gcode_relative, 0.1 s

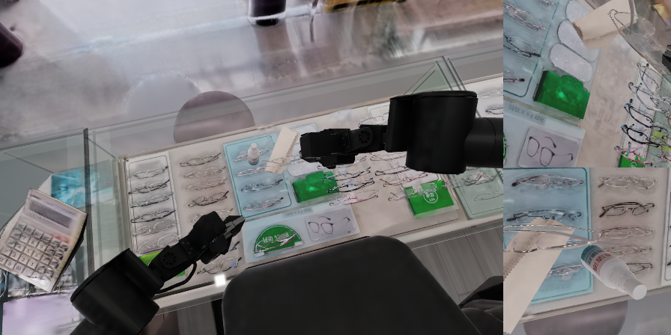R 361 -145 103, 28 42 -87, 96 -11 26, 3. L 241 60 65, 31 -72 -62, -92 -40 0, 0. Camera 162 43 732, 30 -7 -95, -23 -97 0

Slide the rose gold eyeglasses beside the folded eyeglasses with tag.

T1 G91 G1 X-0.4 Y-3.5 Z0.9 A-0.3 B-0.2 C0.1 S0.0
